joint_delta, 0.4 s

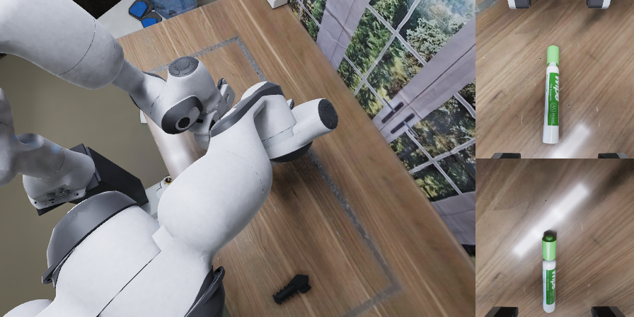R joints 9 41 11 -95 22 121 98, 587 17 102, -31 35 -88, -74 -67 0, 46. L joints -8 19 -10 -139 -34 170 109, 507 108 96, 19 -22 -96, -74 -67 0, 46. Camera 379 -216 855, 14 27 -95, 87 -48 0

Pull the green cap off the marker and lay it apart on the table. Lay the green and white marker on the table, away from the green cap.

R505549500518501531494499 L517576478541488536526500
